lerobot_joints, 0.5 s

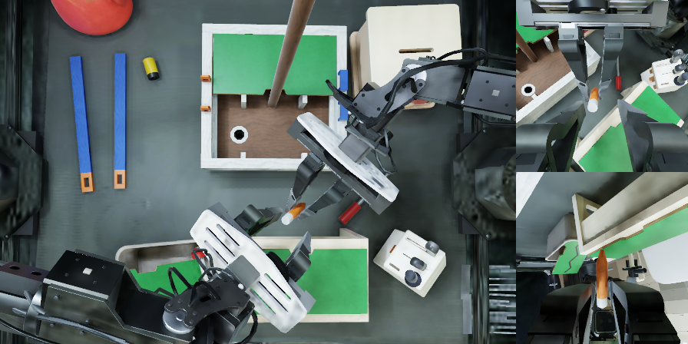R joints -22 -3 30 65 63 86, -36 -64 197, -67 50 -55, -68 -71 19, 11. L joints -17 14 -8 28 61 104, -58 -52 220, 29 -50 -82, -68 -71 19, 37. Camera -2 3 701, 3 -3 -100, 0 -100 3
{"right_j1.pos": -22.0, "right_j2.pos": -2.7, "right_j3.pos": 29.7, "right_j4.pos": 65.5, "right_j5.pos": 62.6, "right_j6.pos": 85.6, "right_grip.pos": 17, "left_j1.pos": -17.0, "left_j2.pos": 14.0, "left_j3.pos": -8.5, "left_j4.pos": 28.0, "left_j5.pos": 61.4, "left_j6.pos": 104.1, "left_grip.pos": 58}

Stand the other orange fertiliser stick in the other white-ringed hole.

{"right_j1.pos": -22.0, "right_j2.pos": -2.7, "right_j3.pos": 29.9, "right_j4.pos": 65.6, "right_j5.pos": 62.6, "right_j6.pos": 85.5, "right_grip.pos": 0, "left_j1.pos": -16.4, "left_j2.pos": 13.8, "left_j3.pos": -7.7, "left_j4.pos": 28.4, "left_j5.pos": 61.3, "left_j6.pos": 103.6, "left_grip.pos": 60}
